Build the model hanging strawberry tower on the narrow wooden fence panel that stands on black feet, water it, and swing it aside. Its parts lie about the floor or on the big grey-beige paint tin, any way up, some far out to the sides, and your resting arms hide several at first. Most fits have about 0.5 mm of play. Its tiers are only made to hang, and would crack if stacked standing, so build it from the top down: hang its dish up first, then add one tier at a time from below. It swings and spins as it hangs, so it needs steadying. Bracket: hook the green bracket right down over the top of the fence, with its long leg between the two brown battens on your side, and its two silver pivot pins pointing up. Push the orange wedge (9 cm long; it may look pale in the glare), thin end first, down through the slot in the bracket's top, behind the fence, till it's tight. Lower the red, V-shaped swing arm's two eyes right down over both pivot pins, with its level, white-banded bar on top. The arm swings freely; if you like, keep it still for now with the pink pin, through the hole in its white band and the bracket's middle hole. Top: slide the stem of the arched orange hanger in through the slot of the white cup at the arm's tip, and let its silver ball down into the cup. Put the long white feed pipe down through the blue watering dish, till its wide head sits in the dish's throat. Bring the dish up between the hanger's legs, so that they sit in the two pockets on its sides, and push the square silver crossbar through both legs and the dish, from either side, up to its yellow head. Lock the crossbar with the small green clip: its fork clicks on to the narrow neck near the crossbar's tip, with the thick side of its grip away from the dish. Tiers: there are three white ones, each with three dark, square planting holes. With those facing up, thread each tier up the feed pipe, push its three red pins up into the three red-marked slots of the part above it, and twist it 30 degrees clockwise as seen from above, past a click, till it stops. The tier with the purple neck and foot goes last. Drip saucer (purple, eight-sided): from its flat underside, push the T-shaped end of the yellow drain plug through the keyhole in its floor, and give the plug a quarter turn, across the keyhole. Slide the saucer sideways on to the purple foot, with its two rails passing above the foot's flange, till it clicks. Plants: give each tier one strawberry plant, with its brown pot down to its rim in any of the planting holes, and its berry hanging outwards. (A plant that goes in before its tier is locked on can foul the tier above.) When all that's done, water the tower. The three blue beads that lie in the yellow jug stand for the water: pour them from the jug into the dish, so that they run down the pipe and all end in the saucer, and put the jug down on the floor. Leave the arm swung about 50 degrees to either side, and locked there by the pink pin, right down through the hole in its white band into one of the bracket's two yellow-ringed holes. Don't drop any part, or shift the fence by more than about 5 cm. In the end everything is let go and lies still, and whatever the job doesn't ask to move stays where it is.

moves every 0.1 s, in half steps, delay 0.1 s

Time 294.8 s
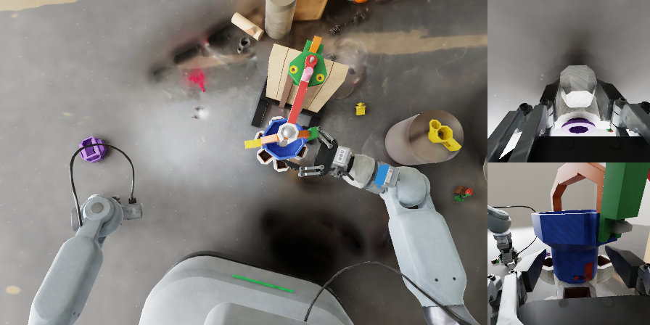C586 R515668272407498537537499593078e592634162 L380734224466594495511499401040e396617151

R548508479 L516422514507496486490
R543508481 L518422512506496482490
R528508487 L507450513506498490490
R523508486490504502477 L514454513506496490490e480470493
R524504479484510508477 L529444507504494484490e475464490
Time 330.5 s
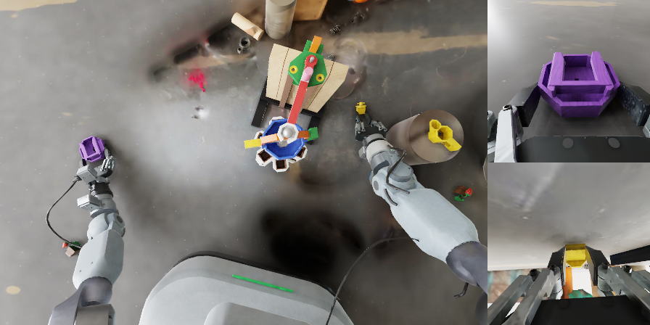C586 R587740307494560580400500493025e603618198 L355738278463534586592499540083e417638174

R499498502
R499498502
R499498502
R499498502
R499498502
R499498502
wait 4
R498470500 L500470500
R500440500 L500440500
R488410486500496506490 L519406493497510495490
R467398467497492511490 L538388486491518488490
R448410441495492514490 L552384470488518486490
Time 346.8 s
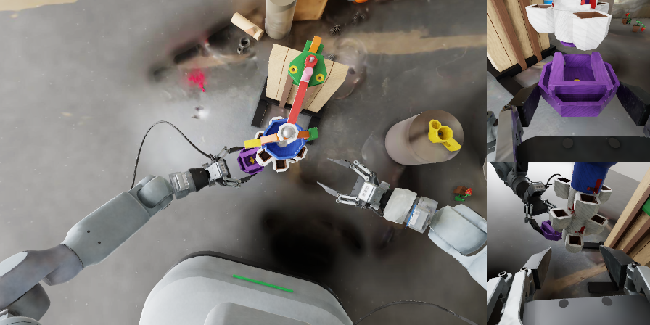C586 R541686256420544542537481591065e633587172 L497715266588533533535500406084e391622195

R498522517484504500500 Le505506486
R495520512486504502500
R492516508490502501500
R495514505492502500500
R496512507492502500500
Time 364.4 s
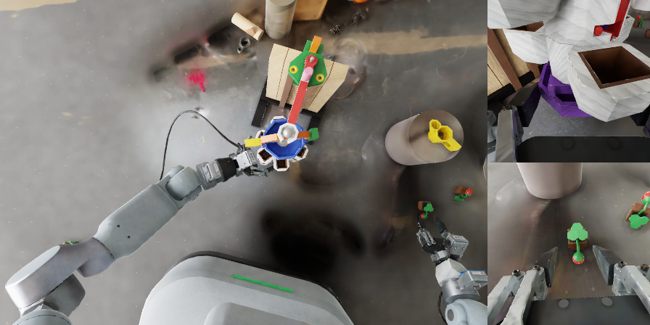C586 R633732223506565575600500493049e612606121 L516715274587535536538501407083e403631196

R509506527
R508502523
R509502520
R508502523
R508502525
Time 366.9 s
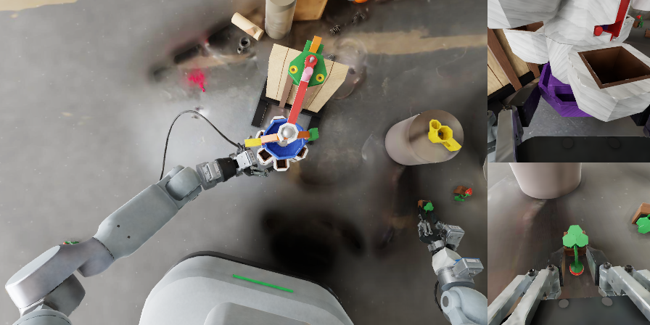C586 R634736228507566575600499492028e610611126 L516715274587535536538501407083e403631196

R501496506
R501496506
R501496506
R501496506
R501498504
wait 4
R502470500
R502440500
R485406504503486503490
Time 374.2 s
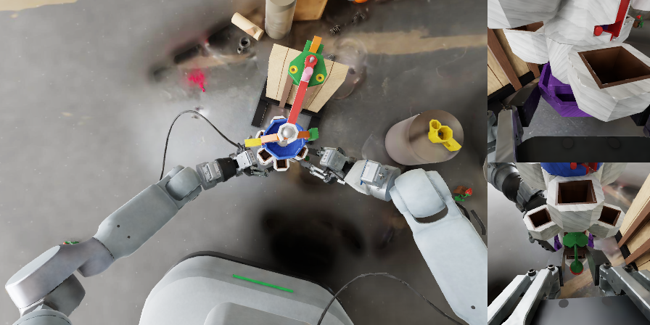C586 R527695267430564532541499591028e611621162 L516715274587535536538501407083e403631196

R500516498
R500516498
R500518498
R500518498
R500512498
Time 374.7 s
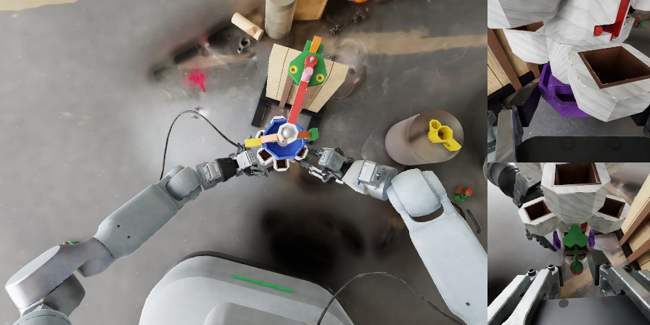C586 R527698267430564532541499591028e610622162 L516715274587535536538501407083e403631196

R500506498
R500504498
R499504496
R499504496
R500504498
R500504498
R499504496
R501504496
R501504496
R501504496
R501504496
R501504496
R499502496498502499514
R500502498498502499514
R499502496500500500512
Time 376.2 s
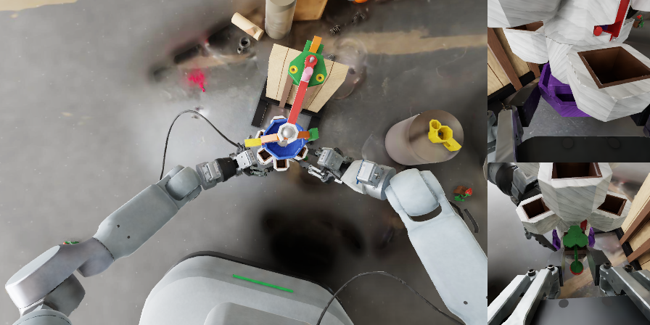C586 R527699267431564533542499591032e610622162 L516715274587535536538501407083e402630196

R499502496
R501502496
hold
hold
R520484491
R539466482
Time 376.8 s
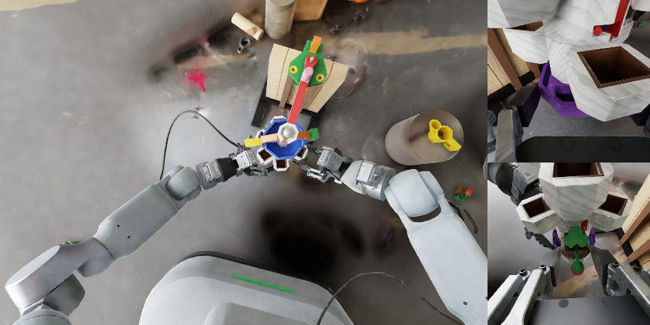C586 R527699267431564533541499591040e610622162 L516715274587535536538501407083e402630196

R549452481
R545448482
R547472484503514503507
R550494487503530505507
R556510477499532504506
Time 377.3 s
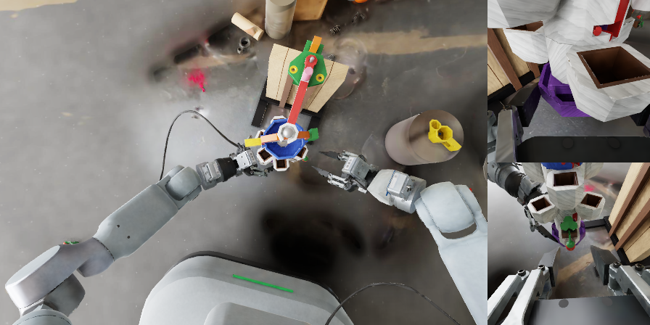C586 R540691262433563538548498588044e617614153 L516715274587535536538501407083e402630196

R563506480501528504500
R570506484502526501500
R569510480500526502500
R567508481499524502500
R568508483499524502500
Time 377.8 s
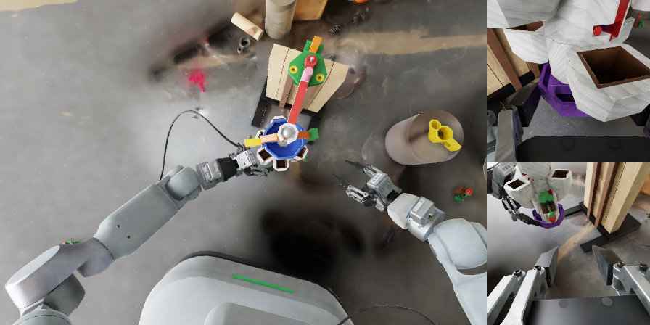C586 R555694258442562553567500574047e619607139 L516715274587535536538501407083e402630196

R570508484500524502500
R572512482499522502500
R574514481498522500500
R574512483498524500500
R572512482498524500500
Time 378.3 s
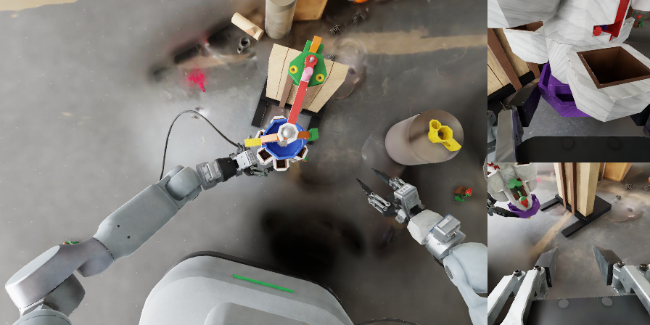C586 R573697254452561563581502559047e621601131 L516715274587535536538501407083e402630196

R574512481498522500500
R574512483498522500500e493488473
R576512483498522499500e491492473
R574512483496524501500
R572512484496524501500
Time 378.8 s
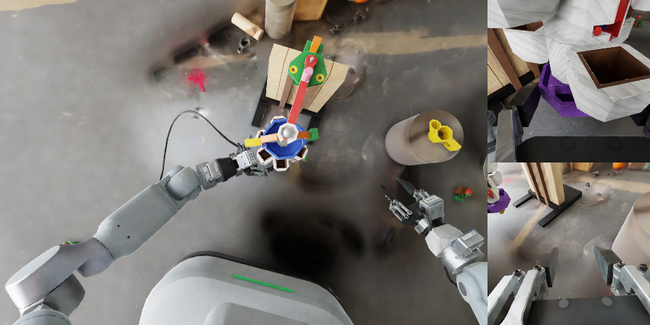C586 R592700248467562571592504540047e620596125 L516715274587535536538501407083e402630196

R574512483498524499500
R574512481498522499500
R574514481496522499500
R574514483496524499500
R572514484496524499500
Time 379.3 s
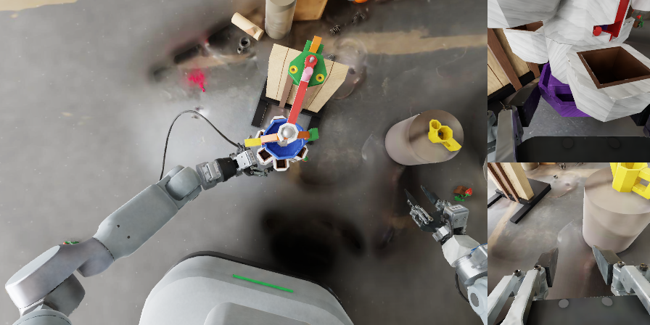C586 R610704244482565574598504520047e619594121 L516715274587535536538501407083e402630196

R572514482496524501500
R574514481496524501500
R574516481494524500500
R572518482494524500500
R572516484496524499500
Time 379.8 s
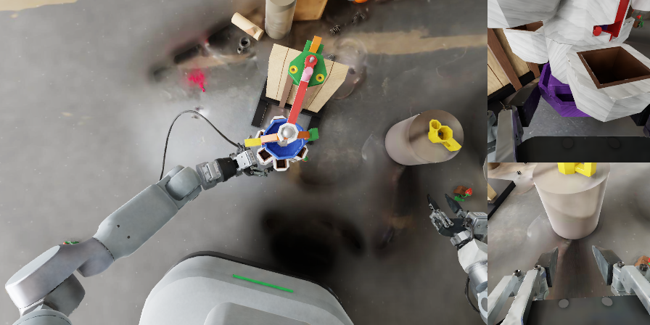C586 R628708239497568573600505500047e618595119 L516715274587535536538501407083e402630196

R572518482493524498500
R572518484493524498500
R571518488496526499500e483526498
R571520486494528500500e482530501
R544512493496516499500
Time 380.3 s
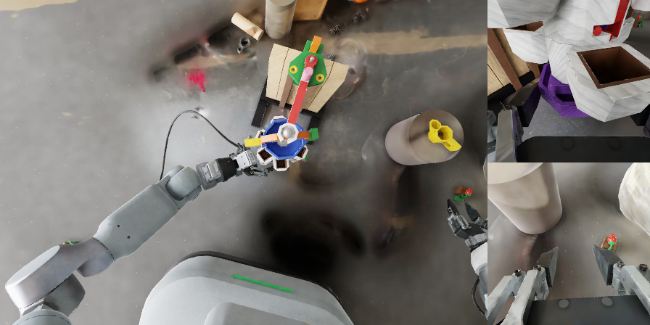C586 R645714233513573567597503478047e615598118 L516715274587535536538501407083e402630196

R539510498498514499500
R540516496496518499500
R540518494496518499500
R523508500500510500500
R515512500498510500500
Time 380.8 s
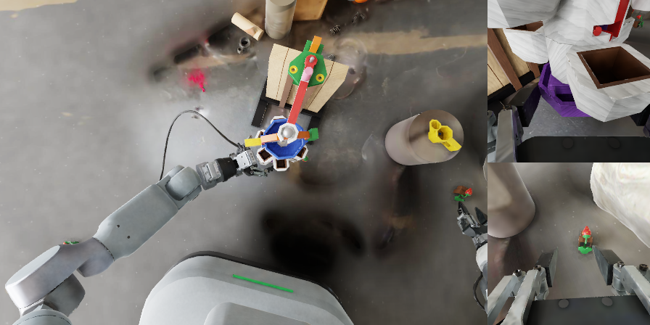C586 R655717231523575562594500465047e613603119 L516715274587535536538501407083e402630196

R514516498498512500500
R511516501498510500500
R510514499498508500500
R509512502498508500500
R509512502498508500500
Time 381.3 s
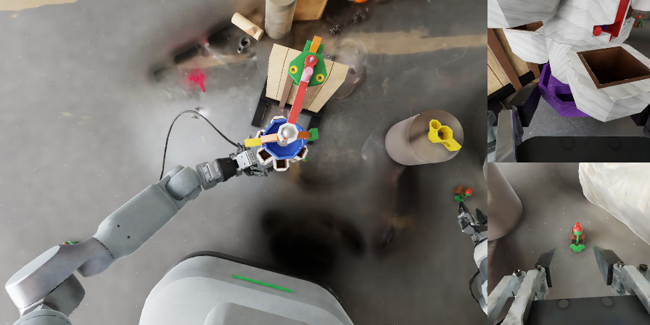C586 R658721230528577558590499457047e611606121 L516715274587535536538501407083e402630196

R507512502498506500500
R506510500498506500500
R504506501
hold
hold
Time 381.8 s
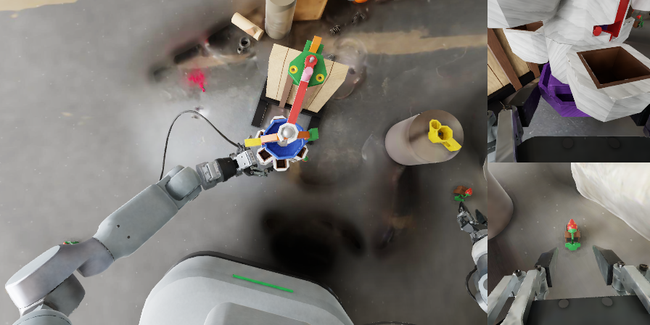C586 R660724230530578555589498454047e610609123 L516715274587535536538501407083e402630196

R499498504
R499498504
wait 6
R502516510
R507532519502502500500
R509540520
R512536514
R511526510
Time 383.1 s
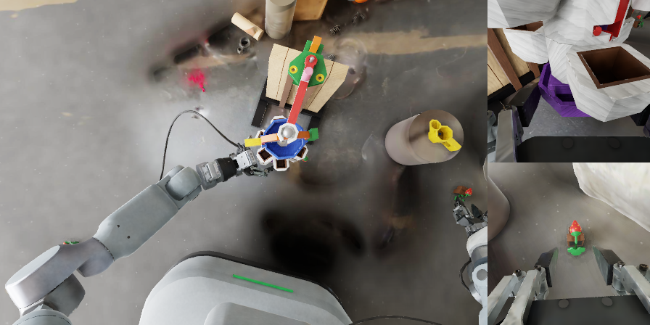C586 R660728234531577556588499453047e608613127 L516715274587535536538501407083e402630196

R510520508
R506518507
R508516506
R506514507
R506514507
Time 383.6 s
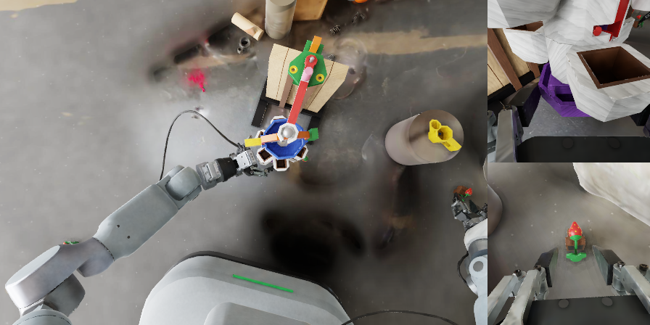C586 R663733237531577556588499452047e608617132 L516715274587535536538501407083e402630196

R506512507
R505512503
R504506499
R501504498
hold
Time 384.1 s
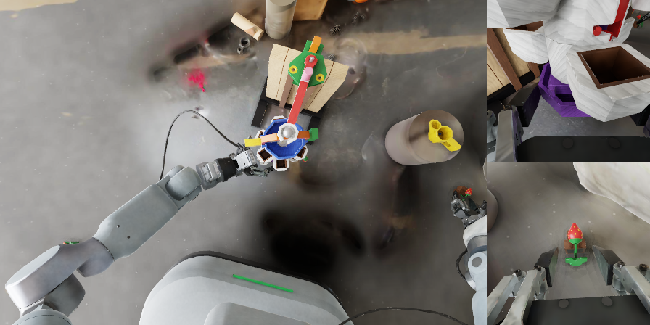C586 R664735238531577555588499452047e607619135 L516715274587535536538501407083e402630196

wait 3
R500506502
R504510507
R504512509500500498500
R503506505
R500504500500502500460
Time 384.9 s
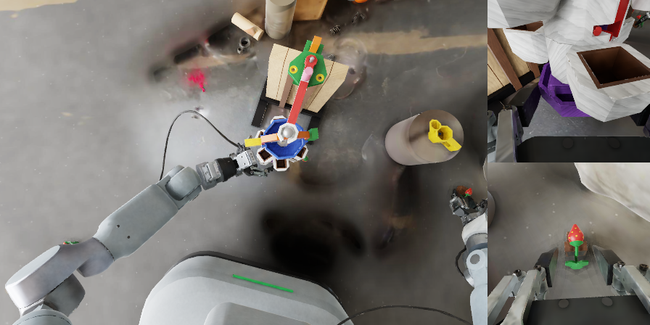C586 R664737239531577556588498453047e607620137 L516715274587535536538501407083e402630196

R501500498500502500460
R501500498500500500463
R502500500500500500473
R502500500500500500473
R504498499500500498473
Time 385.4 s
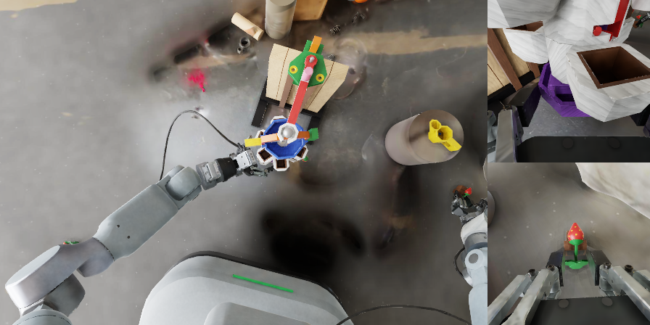C586 R664738239531577555588498452028e607620137 L516715274587535536538501407083e402630196

hold
hold
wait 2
R500470500
R500440498
R497426505497488488490
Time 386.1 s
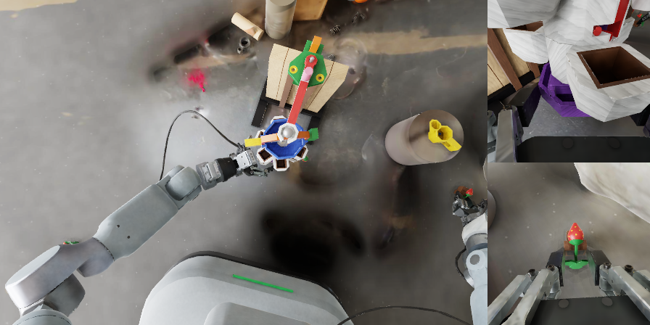C586 R664734239532577555588498452028e608618135 L516715274587535536538501407083e402630196

R490430509495476479490
R475440506494472475490
R468446504493472473490
R461450508495472472490
R461452510495472474490
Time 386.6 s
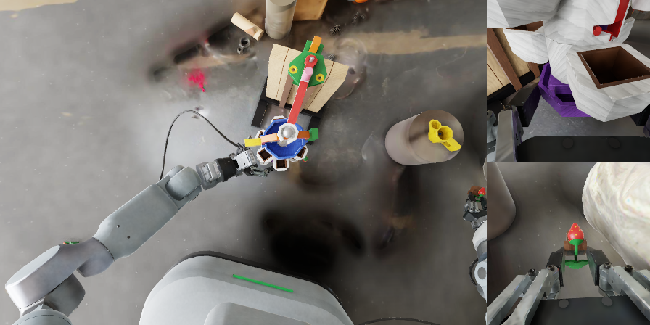C586 R661718240537573558593476471028e614607127 L516715274587535536538501407083e402630196

R458456507495472474490
R458456507497474472490
R452460506497474472490
R451462509497474472490
R453464508499474471490
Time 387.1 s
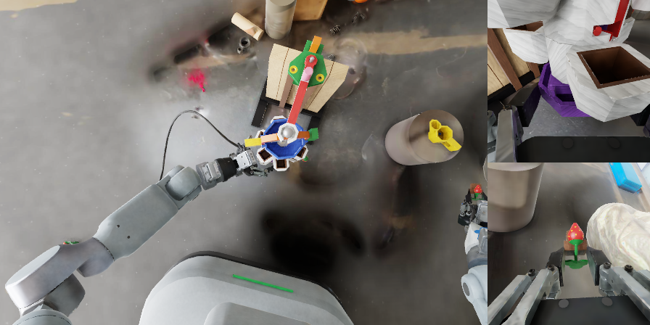C586 R652706242541564565587451494028e618599124 L516715274587535536538501407083e402630196

R452466506499474473490
R452468504499474473490
R454468506499474471490
R452470506501474471490
R452472506501476471490
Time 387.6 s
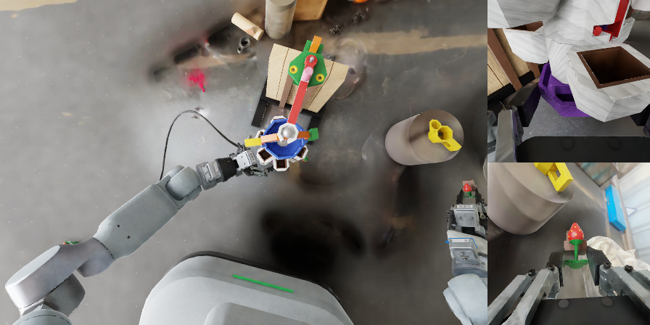C586 R641697244541553574570429512028e621594123 L516715274587535536538501407083e402630196

R452474504501476471490
R452474506503476472490
R453476504503476472490
R453476504503476470490
R454474508505476470490
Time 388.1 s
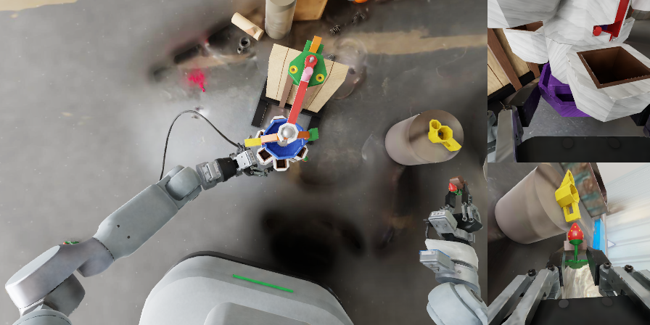C586 R631690246536542583547415522028e622592124 L516715274587535536538501407083e402630196

R455476509505476472490
R455476509505476472490
R456478507505476472490
R476488504504486483490
R482492503502488485490
